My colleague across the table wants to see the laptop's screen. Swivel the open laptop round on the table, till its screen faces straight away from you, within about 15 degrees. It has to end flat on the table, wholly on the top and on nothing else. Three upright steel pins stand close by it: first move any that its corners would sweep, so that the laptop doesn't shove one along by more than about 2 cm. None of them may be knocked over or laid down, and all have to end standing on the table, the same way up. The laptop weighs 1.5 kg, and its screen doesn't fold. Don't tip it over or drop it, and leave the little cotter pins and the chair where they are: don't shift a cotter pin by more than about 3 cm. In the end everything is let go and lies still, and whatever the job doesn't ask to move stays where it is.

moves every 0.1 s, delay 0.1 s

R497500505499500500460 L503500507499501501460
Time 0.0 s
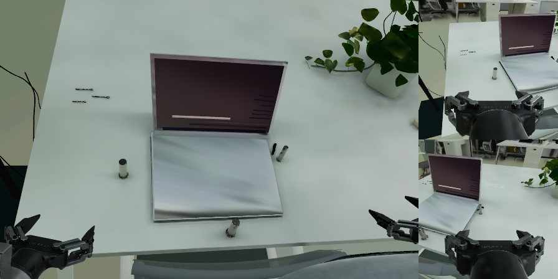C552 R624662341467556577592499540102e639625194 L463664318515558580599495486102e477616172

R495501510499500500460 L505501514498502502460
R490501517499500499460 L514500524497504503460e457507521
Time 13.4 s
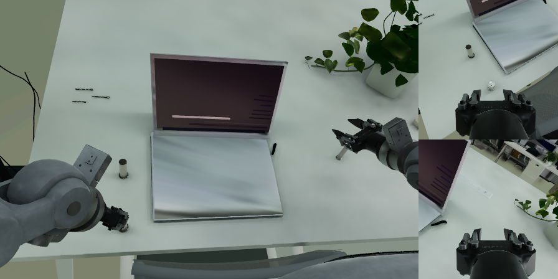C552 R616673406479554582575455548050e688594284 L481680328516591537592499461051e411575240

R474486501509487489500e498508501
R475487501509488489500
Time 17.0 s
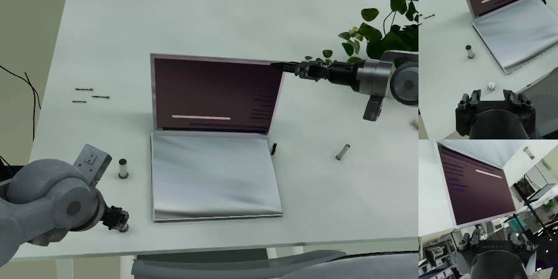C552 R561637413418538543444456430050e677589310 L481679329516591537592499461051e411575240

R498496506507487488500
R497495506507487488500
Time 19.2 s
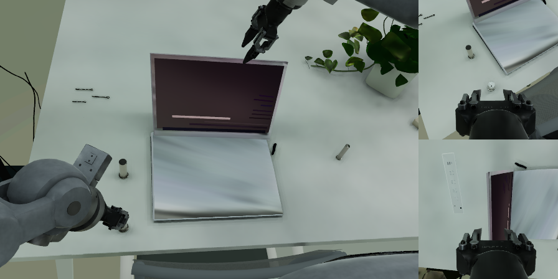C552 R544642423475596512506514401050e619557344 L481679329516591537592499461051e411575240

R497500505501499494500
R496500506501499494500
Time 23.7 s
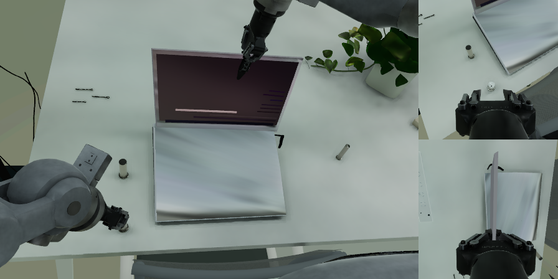C552 R542648408486598488509489401006e605559345 L481679329516591537592499461051e411575240

R496490502
R495490501
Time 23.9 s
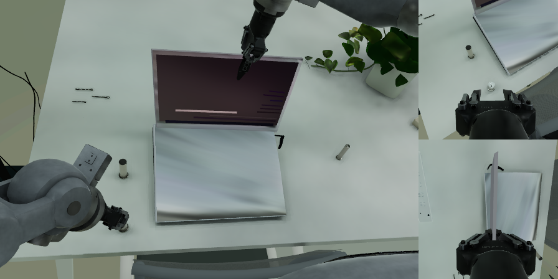C552 R542648408487598488509489401006e605559345 L481679329516591537592499461051e411575240

R496492500
R497496500
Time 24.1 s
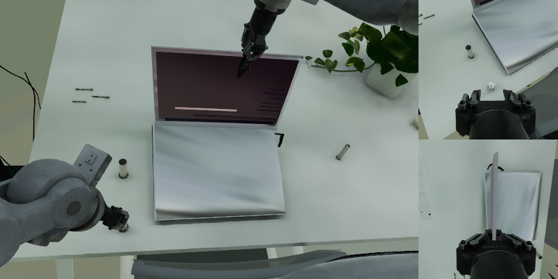C552 R542647409486598488509489401006e605558345 L481679329516591537592499461051e411575240

R498498499
hold
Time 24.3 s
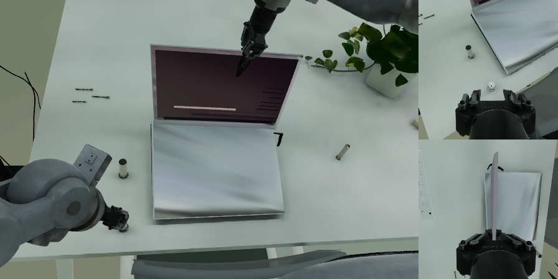C552 R541646409485598488509489401006e605558345 L481679329516591537592499461051e411575240

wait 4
R502499500500501500495
R505499500500503500495
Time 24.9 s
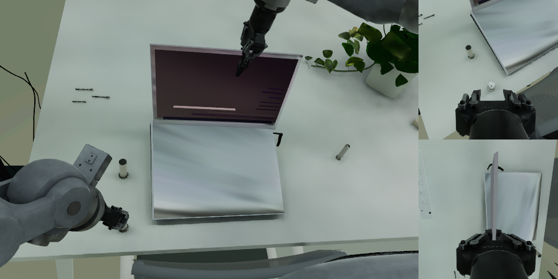C552 R541646408485598488509489401006e605558345 L481679329516591537592499461051e411575240

R511500502500507500495
R516502505499510500495
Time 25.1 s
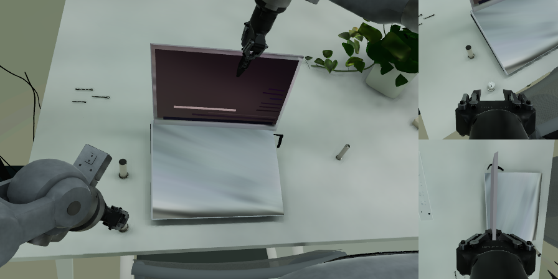C552 R542646408485598488506489401006e606558345 L481679329516591537592499461051e411575240

R521503505498512500495
R522505503498513500495e515494498
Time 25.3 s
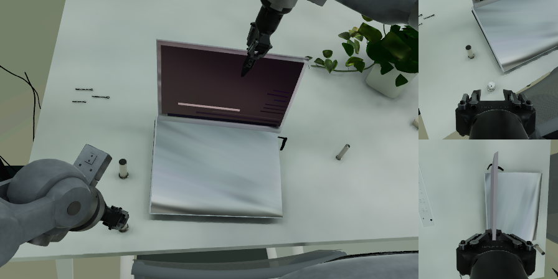C552 R546646409484598488496488401006e610557344 L481679329516591537592499461051e411575240

R525507501498514500495e519492497
R528506500498515499495
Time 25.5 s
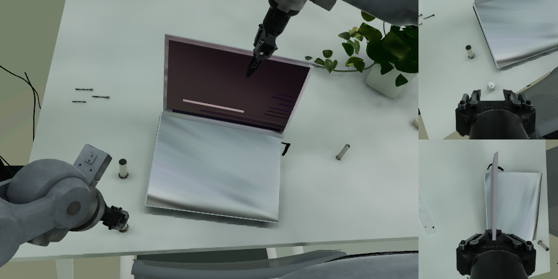C552 R548647409482598488489486402006e612557344 L481679329516591537592499461051e411575240

R530505500499516499495
R529505498499517500495
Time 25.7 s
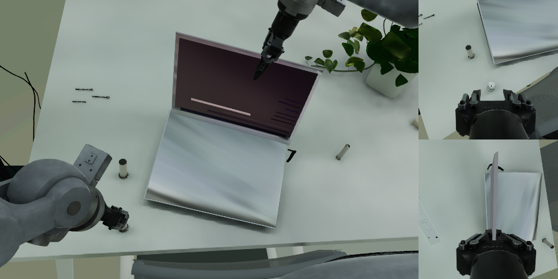C552 R554648410482598489478485404006e617555343 L481679329516591537592499461051e411575240

R526504494498517502495e509465488
R532504493498517499494
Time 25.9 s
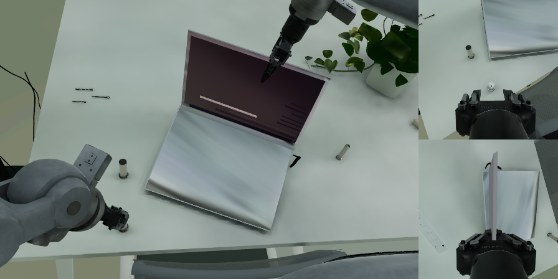C552 R558649409478597490466483408008e621551342 L481679329516591537592499461051e411575240

R538506493499518498493
R539507491499520498493
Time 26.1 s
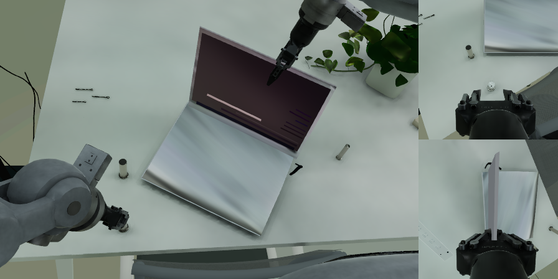C552 R563650407476597492454481413008e621544339 L481679329516591537592499461051e411575240

R535504485498520499493e505466482
R530501481499519499493
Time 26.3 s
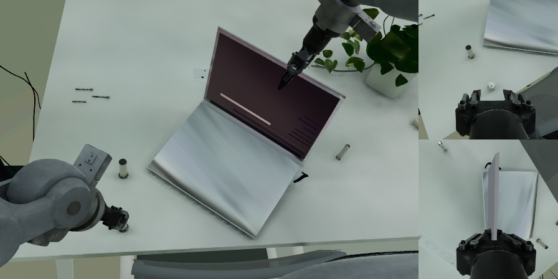C552 R570651406476597494441481421008e624538336 L481679329516591537592499461051e411575240

R528501480500519499493
R526501479500520499493e512474480
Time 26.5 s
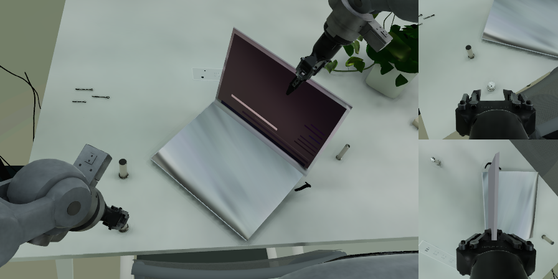C552 R575651402475597498431481430008e625532332 L481679329516591537592499461051e411575240

R522501477500520499493e505473480
R520500477500519499493
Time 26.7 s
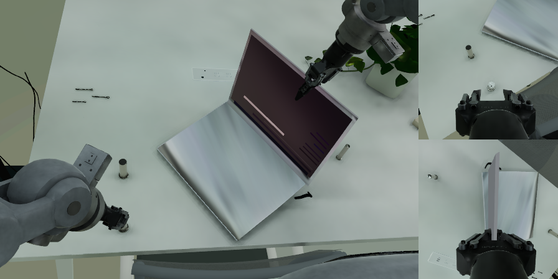C552 R580651398476597501421481442008e628527329 L481679329516591537592499461051e411575240

R519500477500519500493
R518500477500519500493
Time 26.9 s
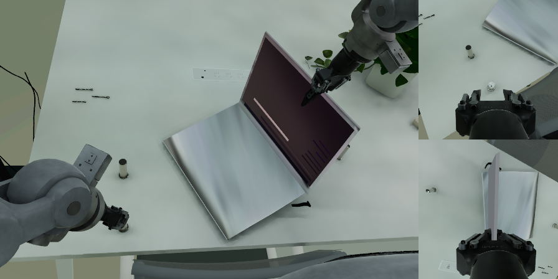C552 R583651393476597505413481454008e629522325 L481679329516591537592499461051e411575240

R514500476500519500493e496478481
R512500476500520499493e494478481
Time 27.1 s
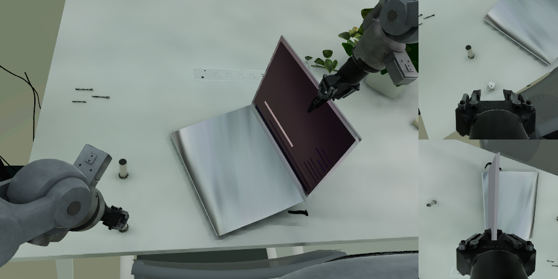C552 R586651389477597508408481467008e630518321 L481679329516591537592499461051e411575240

R511500476500519499493
R511501476500519499493
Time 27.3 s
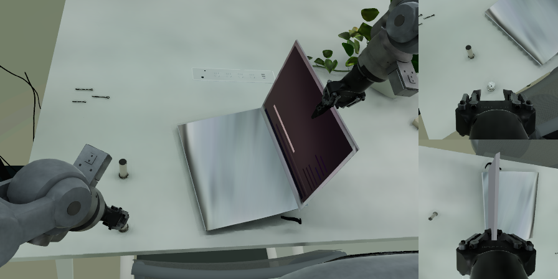C552 R588651384478597511404480481008e629513317 L481679329516591537592499461051e411575240

R507501476500519499493
R504500477500519499493
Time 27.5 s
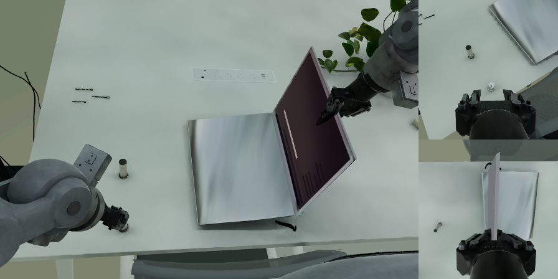C552 R589651379480597514402480495008e629510314 L481679329516591537592499461051e411575240

R503500477501519499493e510493486
R502500478501519499493e514496488
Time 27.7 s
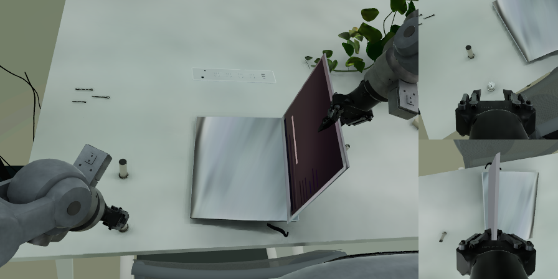C552 R590651373484597518403481513008e629508310 L481679329516591537592499461051e411575240

R498500479500519500493
R493500479500519500493
